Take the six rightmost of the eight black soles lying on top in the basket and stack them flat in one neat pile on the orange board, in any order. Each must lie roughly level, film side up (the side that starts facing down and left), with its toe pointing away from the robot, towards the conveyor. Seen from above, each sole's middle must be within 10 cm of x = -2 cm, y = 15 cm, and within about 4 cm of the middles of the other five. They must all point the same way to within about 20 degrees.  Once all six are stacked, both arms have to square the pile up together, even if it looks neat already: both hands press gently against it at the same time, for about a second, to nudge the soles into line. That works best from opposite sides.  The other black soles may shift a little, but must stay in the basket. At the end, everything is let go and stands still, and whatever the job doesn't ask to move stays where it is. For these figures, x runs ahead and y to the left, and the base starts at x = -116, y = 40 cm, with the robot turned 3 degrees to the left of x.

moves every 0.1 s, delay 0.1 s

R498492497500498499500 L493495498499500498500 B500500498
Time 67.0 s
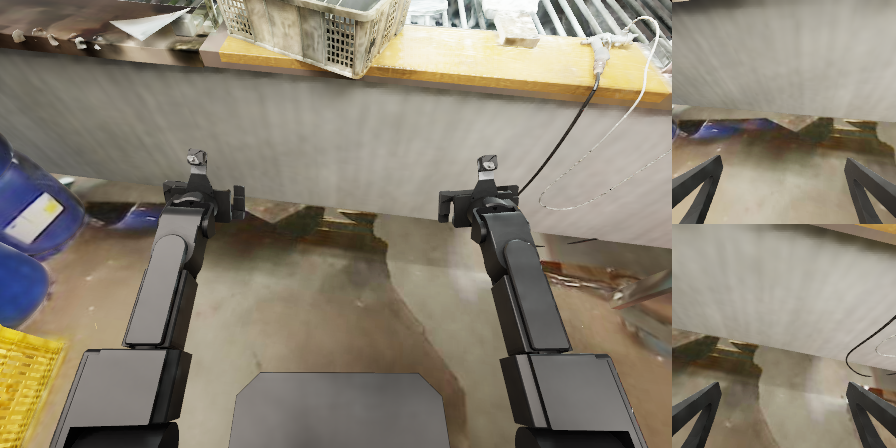C559 R571631347507553584599485501099e580608230 L436630347490553584599514503098e431607229

R499480497500498499500 L487488496498501497500
R494459492501495497495 L469473492498501494500
R490444488501492496495 L455461488497501492500
R485429484502490495491 L441452485496500493500
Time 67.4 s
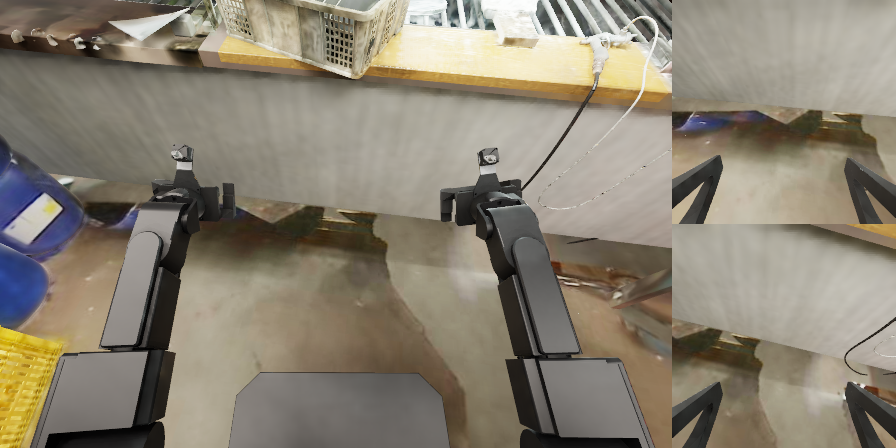C559 R568621343503558582598482509094e582607229 L428624343499560580600503500098e424605228

R484422483503489495494 L441447485496501491500
R481418483504488496492 L440446485497501491500
R483417484504488495495 L440446486497501491500
R482413487505488495491 L440446487496501491494
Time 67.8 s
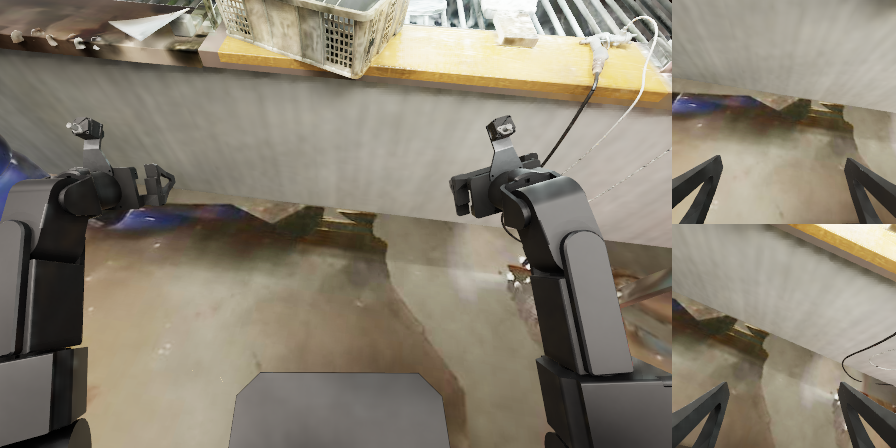C559 R561598334493563577594477526083e589604233 L407608335513568572599484497098e408597225

R482411488506488495494 L439444489496501491494
R481415485505488495492 L438448488495501491493
R482418484504489495495 L438452487494500491500e449452498
R482418484505488495491e618362577 L438453486494500490495e449445495
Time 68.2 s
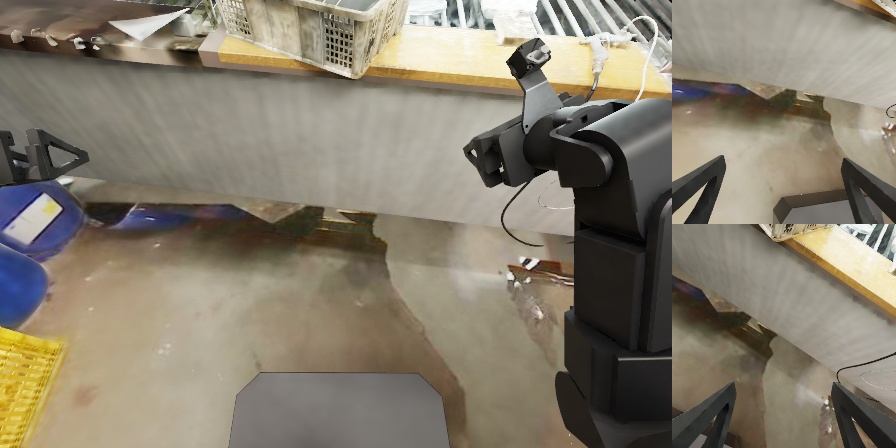C559 R550568328480563575589480541072e601587251 L387587329529569567594466494091e391583226

R493424478503487484494e607331570 L436456483492501492500
R489428477503487487493e555352552 L444460486493500490500
R478435476501486493500e519384536 L449461489495499489500e469447500
R488451485504492494500 L461472492497499492500e473450495
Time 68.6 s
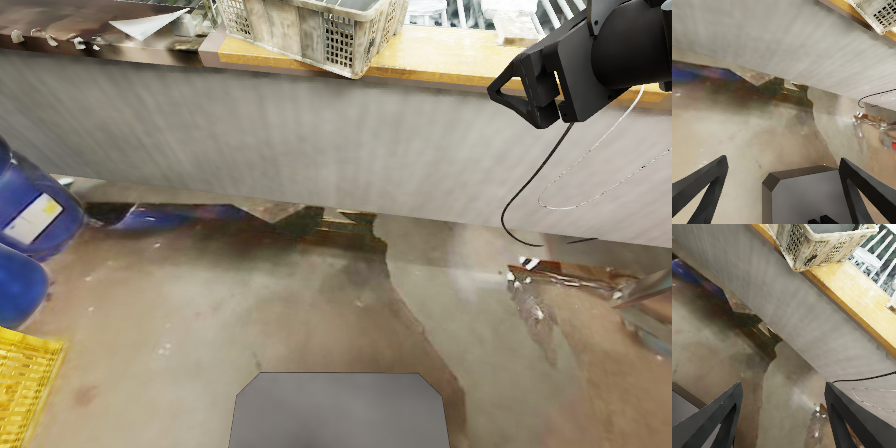C559 R546545321477567571579470554064e627545272 L370572323540570559589454494089e378567225

R494467491503496496500 L466484491494498499500
R496489494500497499500e501480502 L487495497497499498500
R499490498503498499500 L498502501e497493500
R502495498 Le498494499
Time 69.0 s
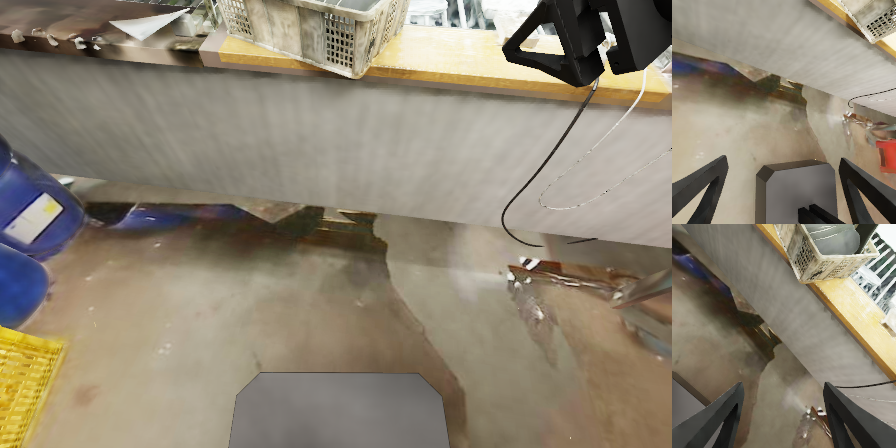C559 R543535319475567570574466559063e628527277 L360565320542570557587450497089e371554224

R501495498
R501495498
R501495498
R501496499
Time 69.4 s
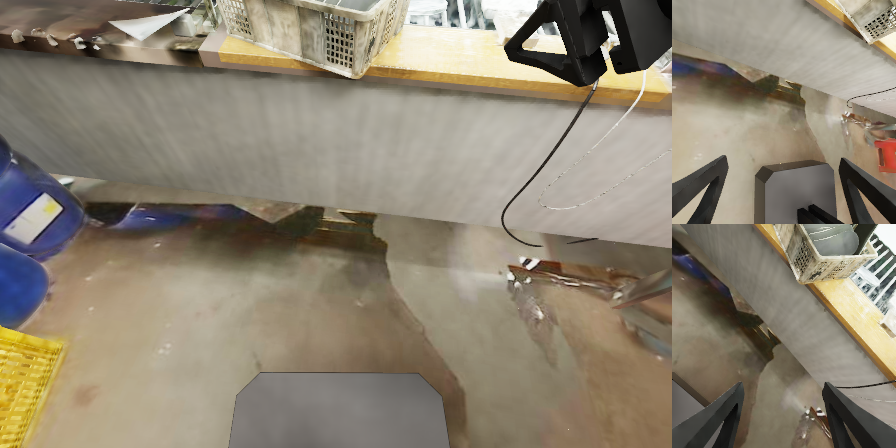C559 R544534318475567570573466559063e628527276 L360565320542571557587451497089e371553224

R501497500
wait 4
B505499497
B510497494
B514496492
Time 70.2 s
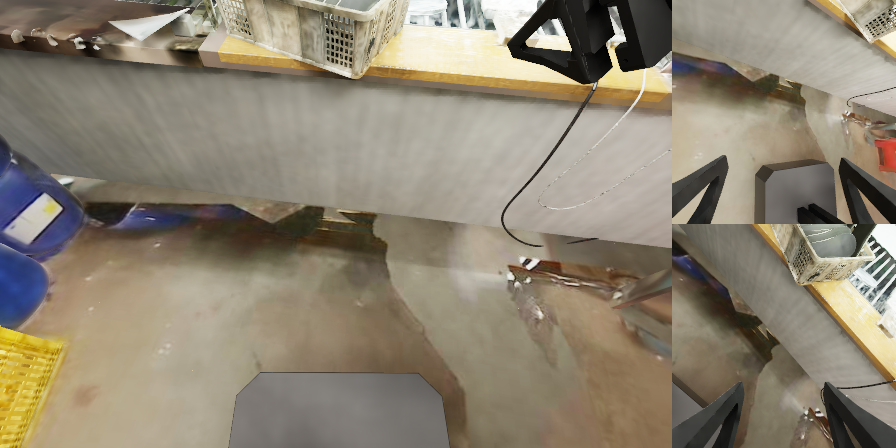C559 R544534318475566571573465558063e629526276 L360565321542571556587451497089e371553225

B518495491
B519494490
B520494490
B520494490
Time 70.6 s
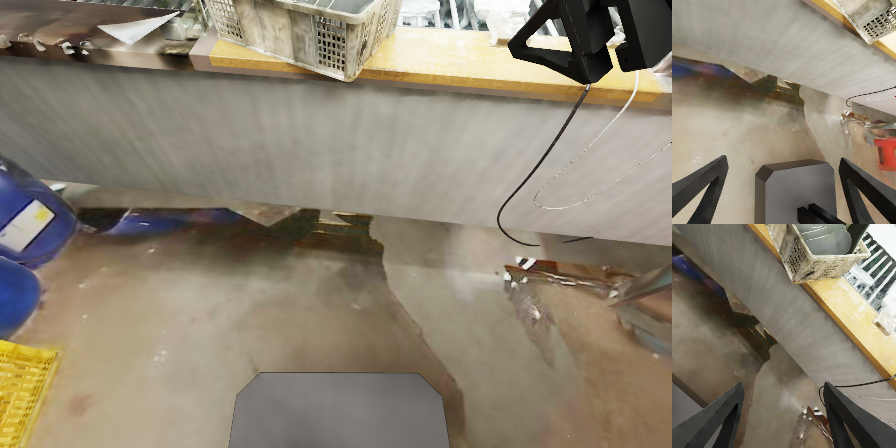C558 R546535326476566571574465558063e631527283 L362566330543571556587451496089e372554234

B520494490
B520494490
B520494490
B520494490
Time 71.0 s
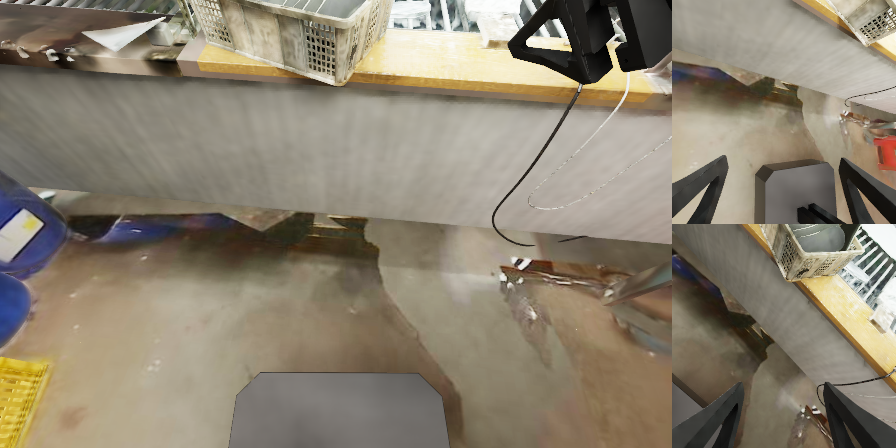C558 R545531322476566571574465557063e629523279 L361562328543571556587451496089e370549231

B520495490
B519495490
B519495490
B519494490
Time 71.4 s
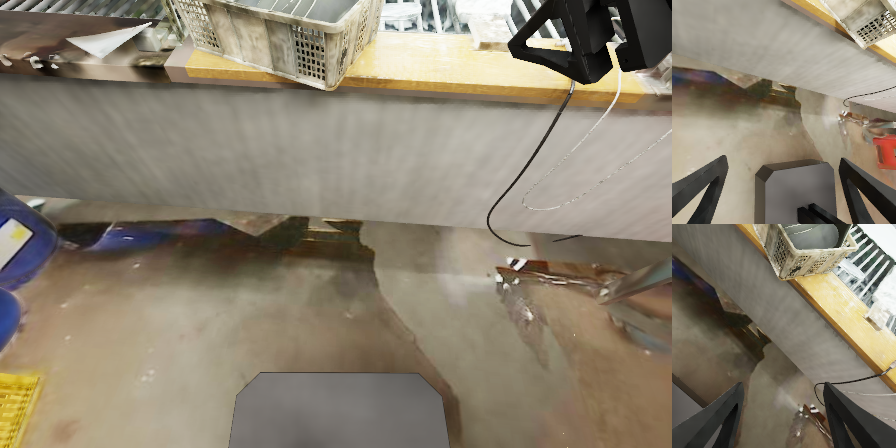C560 R547531319476566571574465557063e631523276 L363562325543571556587451496089e373550228

B520494490
B520494490
B520494490
B520494491
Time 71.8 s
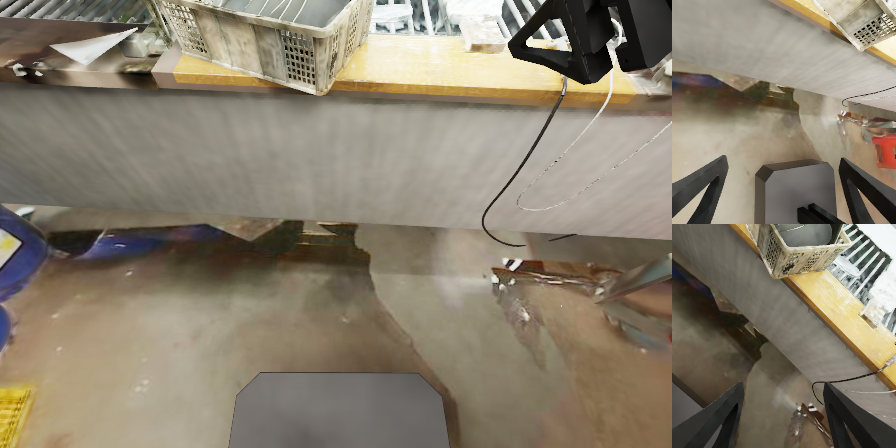C559 R543532321475566571573465558063e628524279 L359563323542571556587451497089e370551227

B520494491
B520494490
B520494490
B520494490
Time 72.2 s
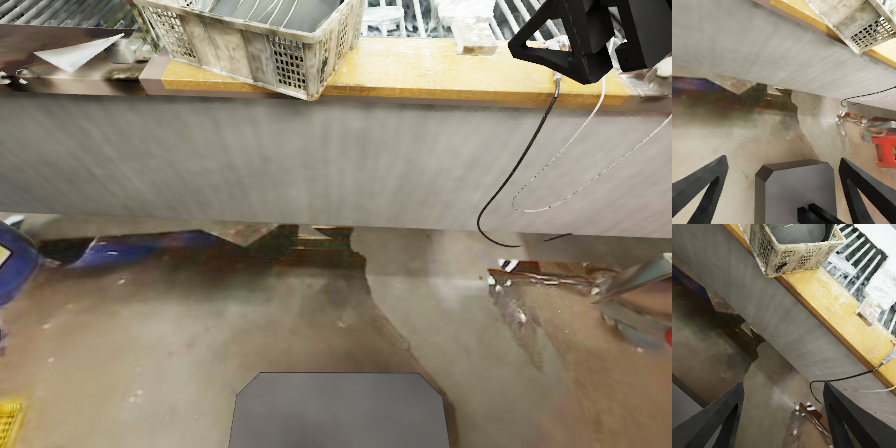C559 R544533324476566571575465557063e628525280 L360564331544571555587451495089e369551234

B520494490
B520494490
B520494490
B519495490
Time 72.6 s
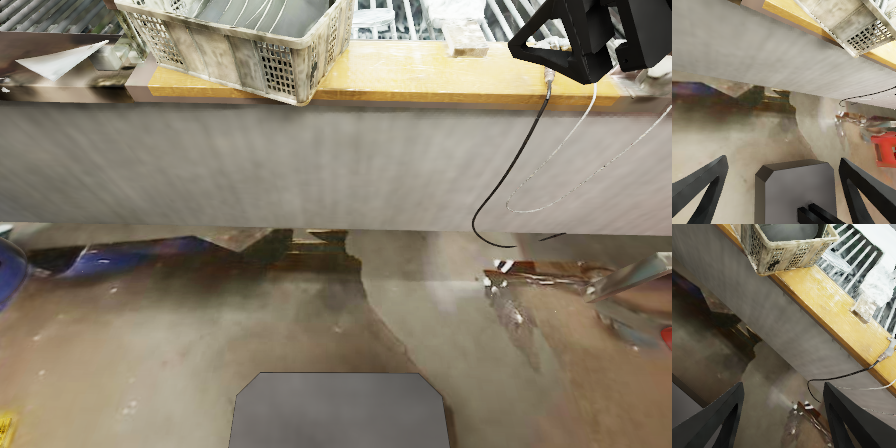C559 R546532322476566571574465558063e630524278 L362563326543571556587451496089e372551230

B519495490
B519495490
B520494490
B520494490
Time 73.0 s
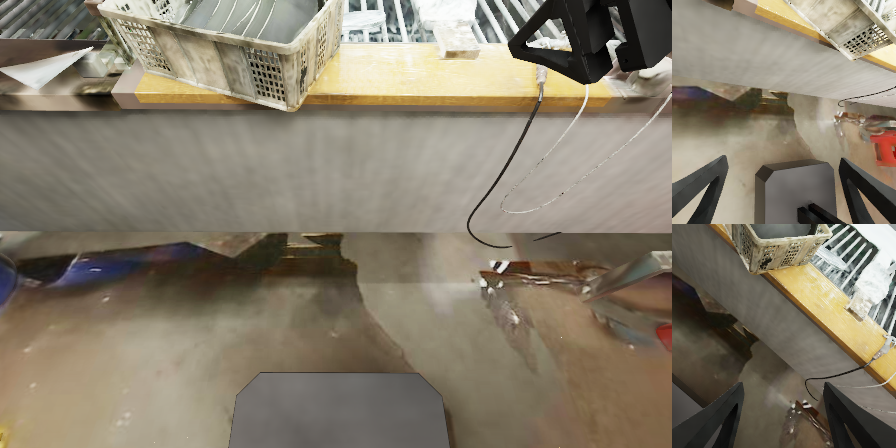C559 R547532325476566571574465558063e632524281 L363563329543571556587451496089e373550233

B520494490
B520494490
B520494490
B520494491
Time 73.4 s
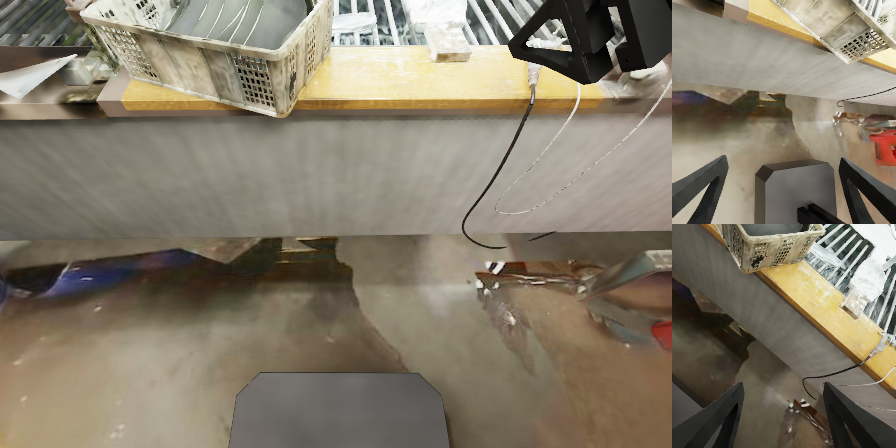C559 R545530320476566571574465557063e629522276 L361561326543571556587451496089e371549229

B520494491
B520494490
B520494490
B520495490
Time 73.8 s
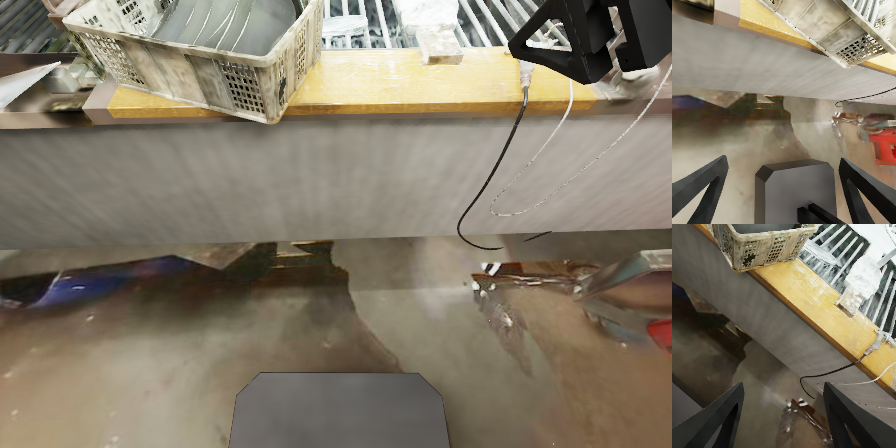C559 R546532322476566571574465557062e630524278 L362563327543571556587451496089e371551230

B520495490
B520495490
B520494490
B520494490
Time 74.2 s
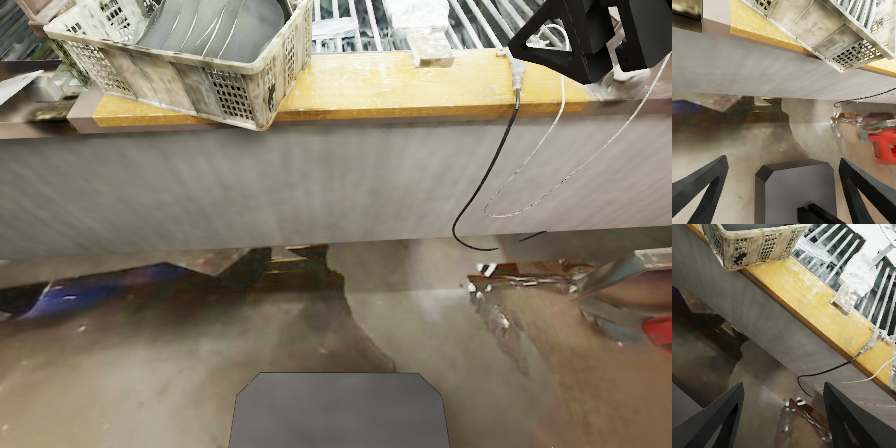C559 R544533321476566571575465557062e628525277 L360564327543571556587451495089e369551231

B520494490
B520494490
B520494490
B519494490
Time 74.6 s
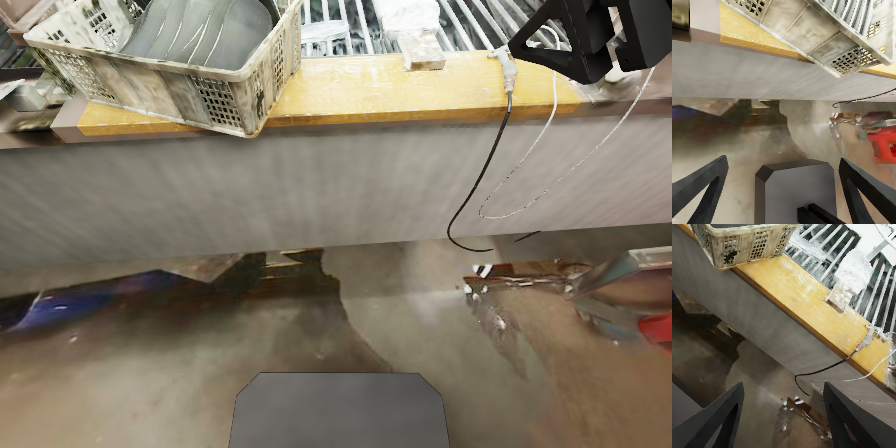C559 R545533322476566571574465557062e629525278 L361564327543571556587451496089e370552230

B519494490
B519495491
B520495491
B520495490
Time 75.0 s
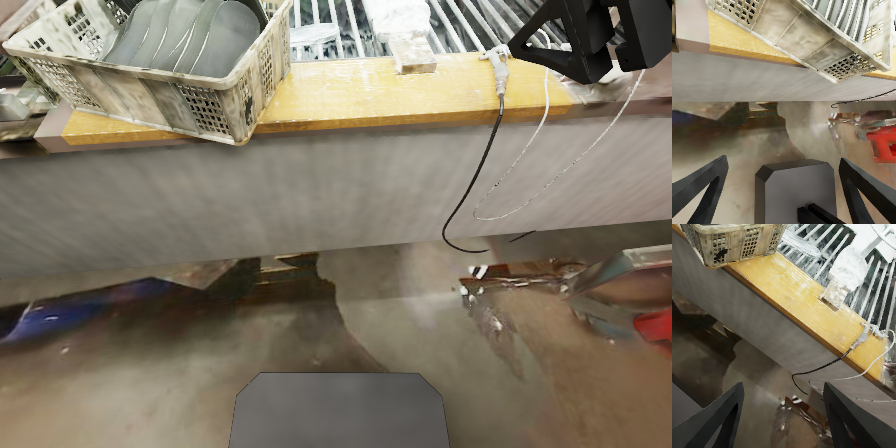C559 R548532318476566571574465557062e632524275 L363563323543571556587451496089e373551227

B520494490
B520494490
B520494490
B520494490
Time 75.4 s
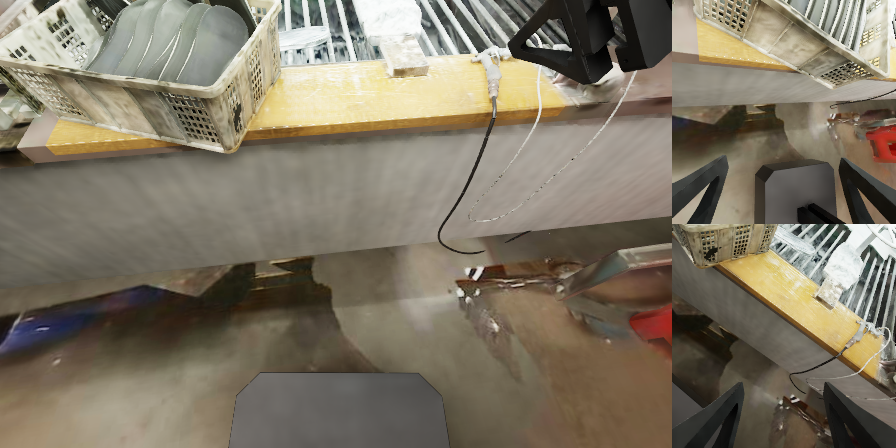C558 R547531319476566571574465558062e631523276 L363562324543571556587451496089e373550227

B520495490
B520495490
B520495490
B520494490
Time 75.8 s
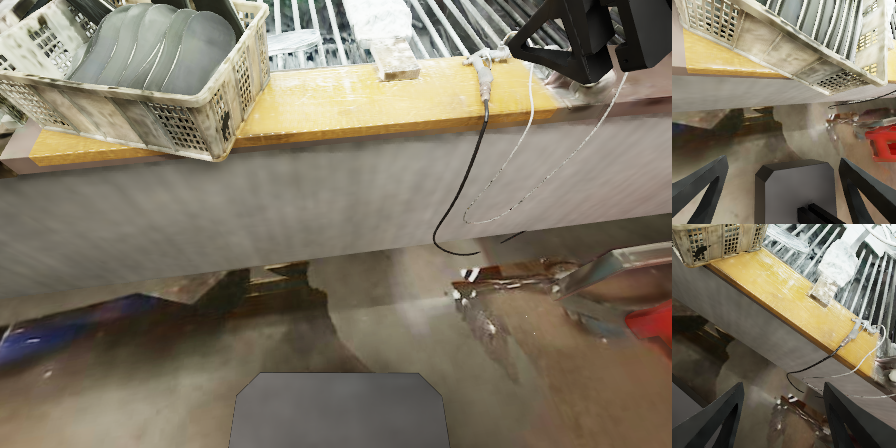C559 R544534322476566571575465557062e629526278 L360565328543571556587451495089e370552231

B520494490
B520494490
B520494490
B520495490
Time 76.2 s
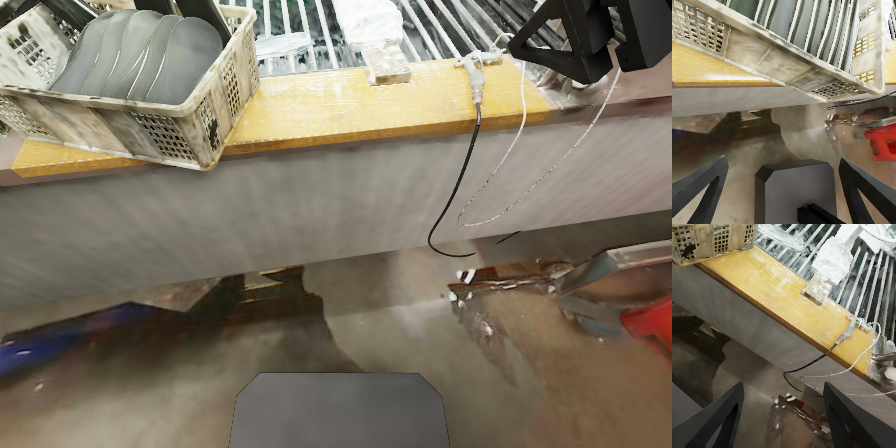C558 R541535320475566571574465558062e626528278 L357567324543571556587451497089e368554227

B520495491
B520495491
B520494491
B520494490
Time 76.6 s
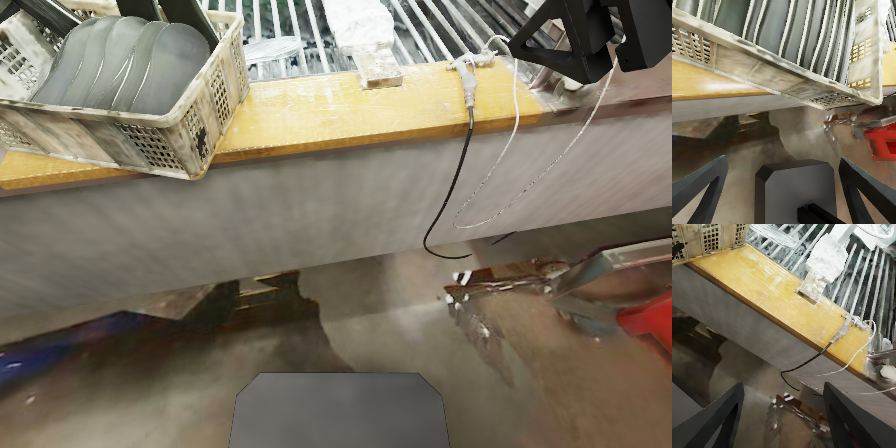C558 R547534320476566571575465557062e631526276 L363565327544571555587451495089e372553230

B520494490
B520494490
B520495490
B520495490
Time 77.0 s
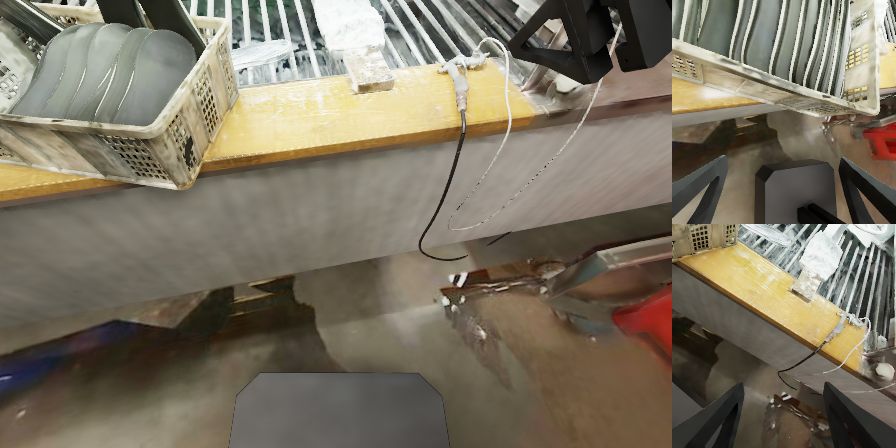C558 R544536319476566571574465557062e628529275 L360567324543571556587451496089e369555228

B520495490
B520494490
B520494490
B520494490
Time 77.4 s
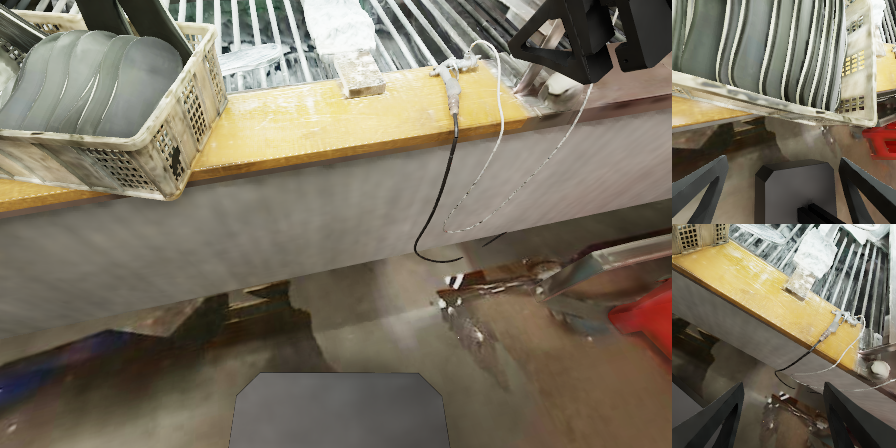C559 R545536323475566571574465558062e630529280 L361568326543571556587451497089e371555230

B520494490
B520495490
B520495490
B520495490
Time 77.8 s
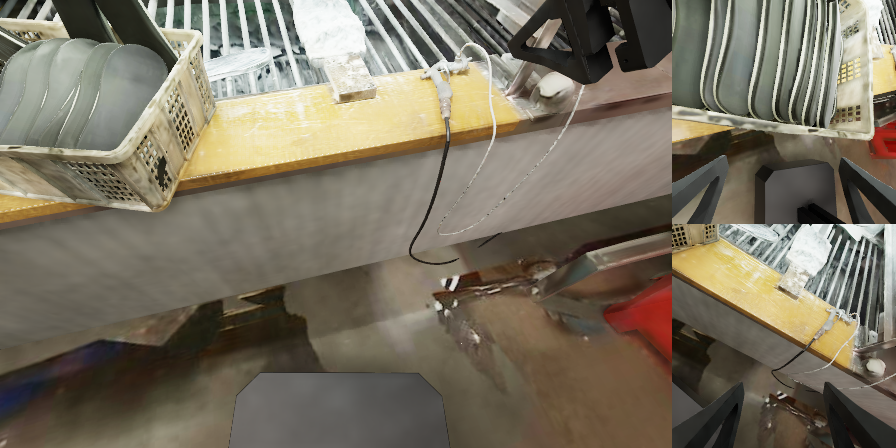C559 R543532319477566571575465557062e627525275 L359563325544571555587451495089e368551229

B520495491
B519494490
B519494490
B519494490
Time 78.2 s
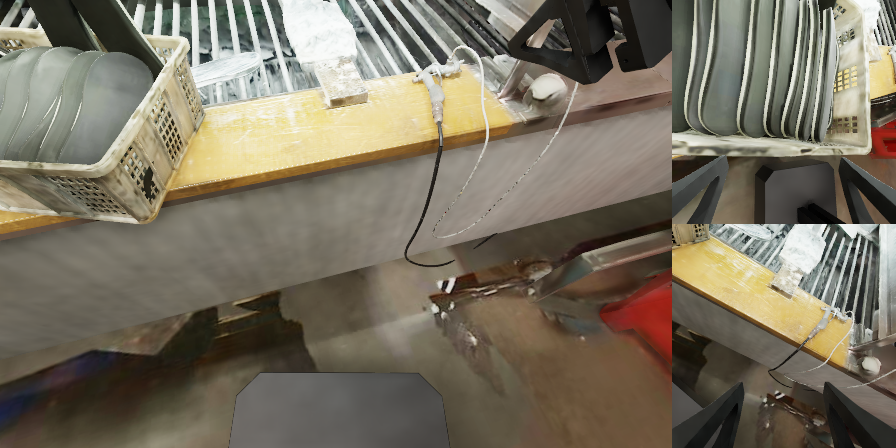C558 R547531325475566571573465558062e632524282 L363562327542571556587451497089e374550231

B520495490
B520495490
B520495490
B515496493
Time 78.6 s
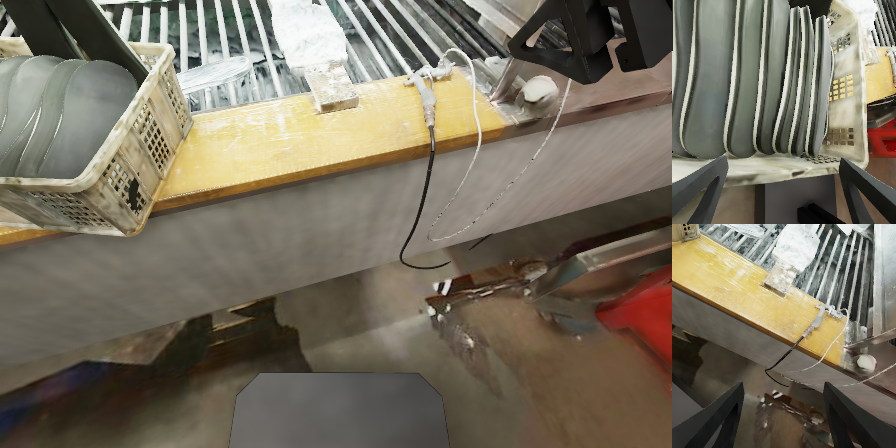C559 R546533321476566571574465558062e630525278 L362564325543571556587451496089e372552228

B511497496
B506498498
hold
hold
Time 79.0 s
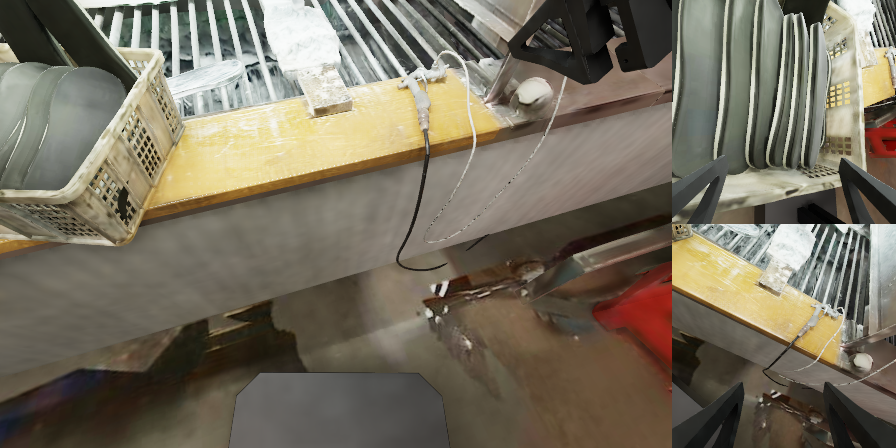C559 R547534318475566571574465558062e631526276 L363565321543571556587451497089e373553225

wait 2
L503503507
L507506514500501499500
L514510527e498490518
L518516537499500498500e499490526
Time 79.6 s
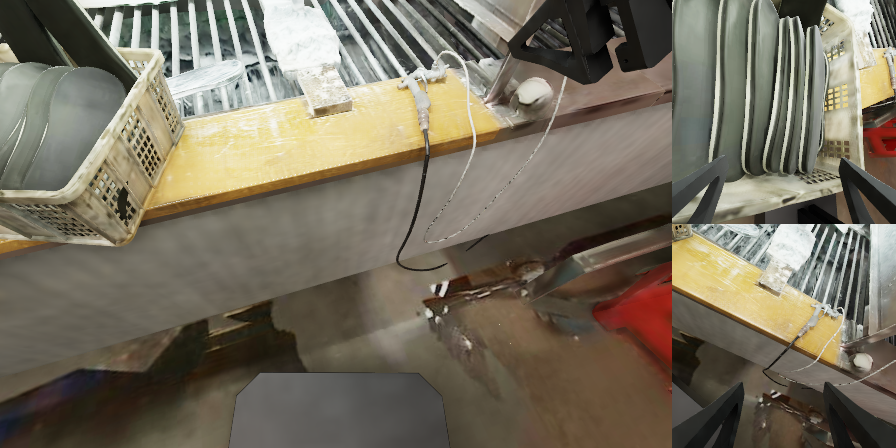C559 R546534318475566571574465558062e631526276 L365566327543569558586450495089e373552229

L521522537496502498500
L519514541
L521516536500500497500e507502531
L522521528498501497500e505498524
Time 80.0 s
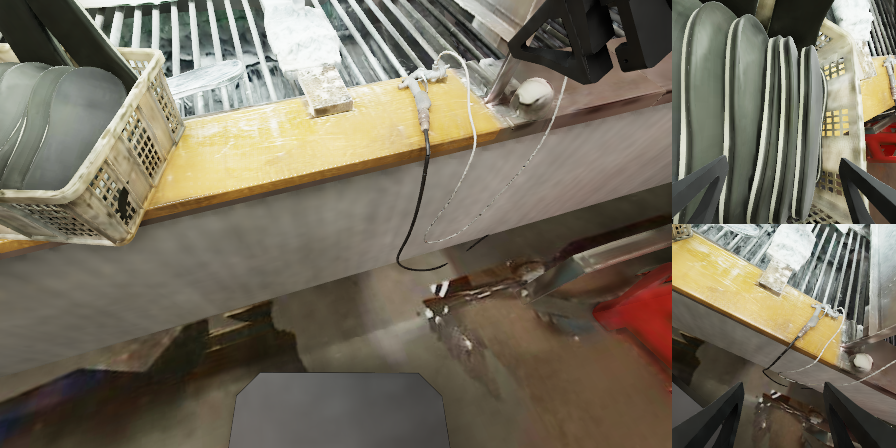C559 R547534318475566571574465558062e631526276 L374572343546569557585448494089e375552240

L516520513497501500500
L512513506
L511512501
L511512499e498496497
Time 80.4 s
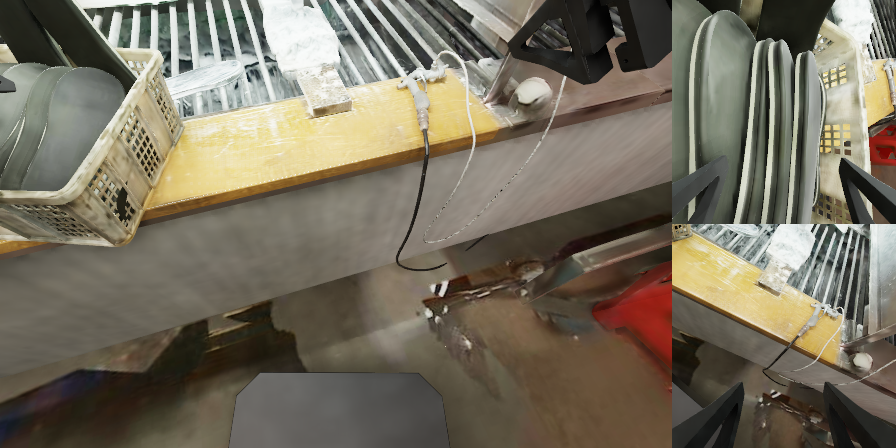C559 R547534318475566571574465558062e631526276 L378577346546569555585447496089e376552244

L508508500e497494498
L504506497498502501500
L498500497
L498500499
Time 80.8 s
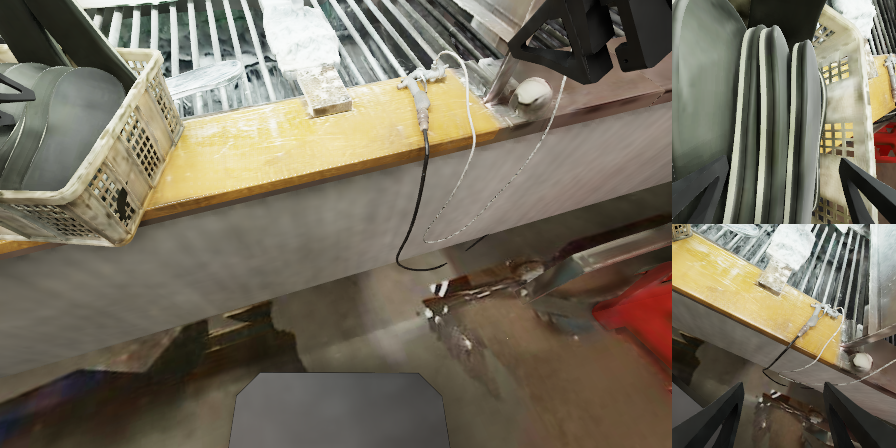C559 R547534318475566571574465558062e631526276 L381580346547569555584447495089e376551244

L498500499
L498500499
hold
hold
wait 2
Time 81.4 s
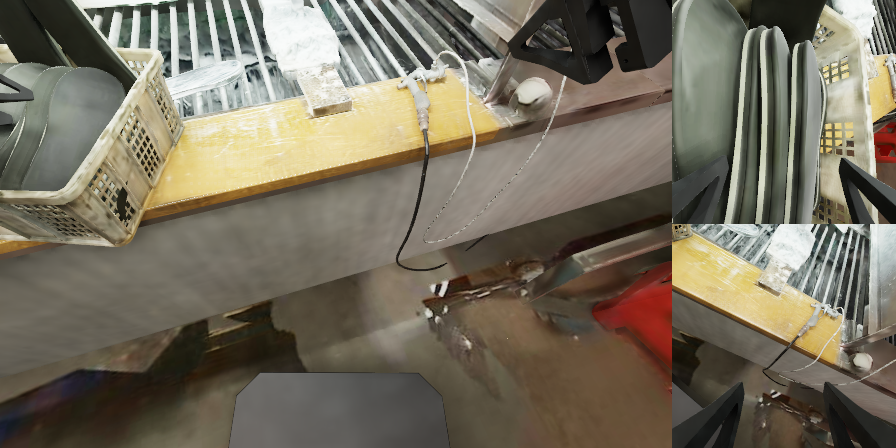C559 R547534318475566571574465558062e631526276 L380579346547569555585447495089e375551244

L499502498
L499504497
L500507497499499500500
L503509497
L509509498e498497496
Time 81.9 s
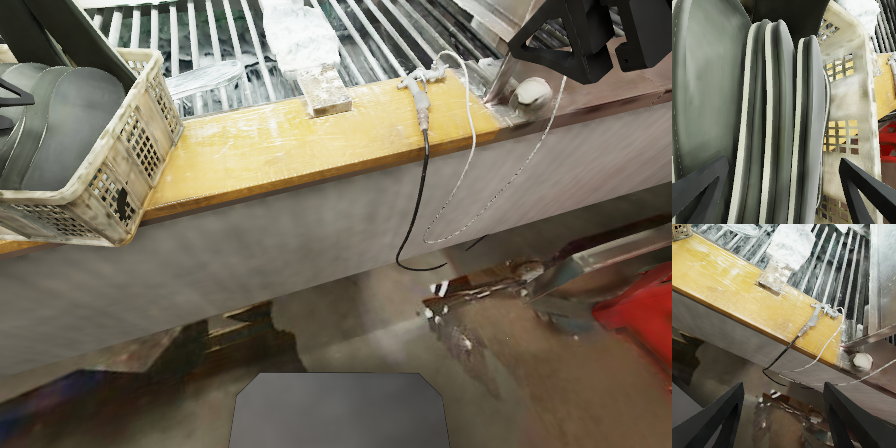C559 R547534318475566571574465558062e631526276 L380581345546570554585447496089e375551243

L513509499e498497496
L514512496
L517513498
L519513498
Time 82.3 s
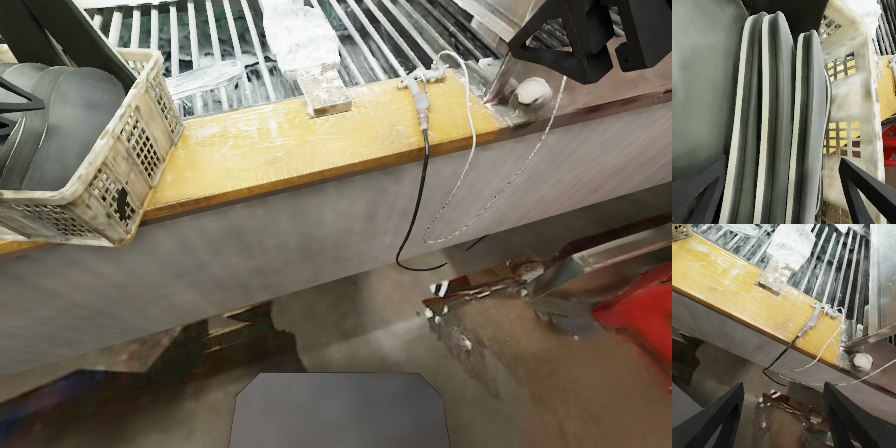C559 R547534318475566571574465558062e631526276 L383583345545569556585447497089e375551241

L520513498
L521513498
L523514498
L522514498
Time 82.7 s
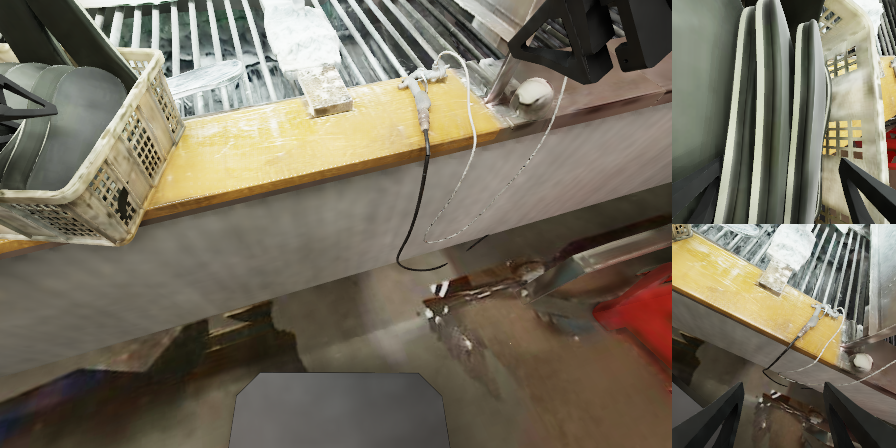C559 R546534318475566571574465558062e631526276 L386585345544569557585448498089e375552240

L521513498499503500500
L517510499
L513507499
L510505500
